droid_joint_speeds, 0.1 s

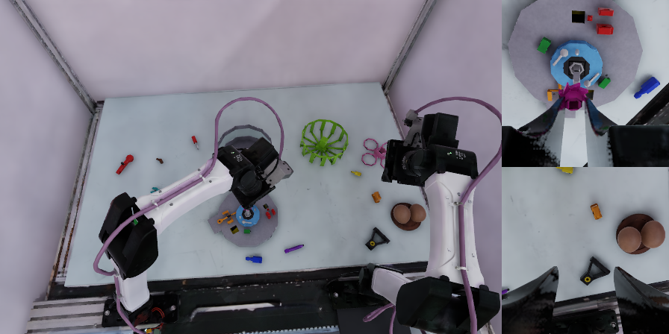R joints -17 69 71 -62 -3 -4, 251 -384 215, 49 -12 -86, -23 -97 0, 51. L joints -51 111 94 -58 2 12, 252 -2 119, 13 -24 -96, -89 -46 -1, 16. Camera -91 5 923, 49 -2 -87, -7 -100 -1

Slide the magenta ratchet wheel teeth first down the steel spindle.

[0.00, 0.00, 0.00, 0.00, 0.00, 0.00, 0.38, 0.01, -0.02, -0.03, 0.03, 0.02, 0.02, 1.00]
